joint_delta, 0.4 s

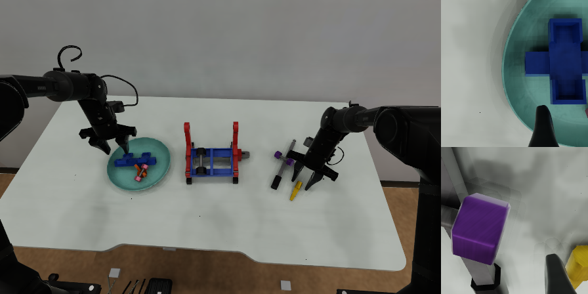R joints 1 139 -85 17 61 22, 344 -236 22, -36 21 -91, -51 -86 0, 35. L joints 2 123 -82 1 57 -6, 383 316 96, -10 -1 -99, 12 -99 0, 47. Camera 10 -9 658, 58 3 -82, 6 -100 0

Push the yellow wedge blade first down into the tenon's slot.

R505503506500489498501 L500500500500500500499
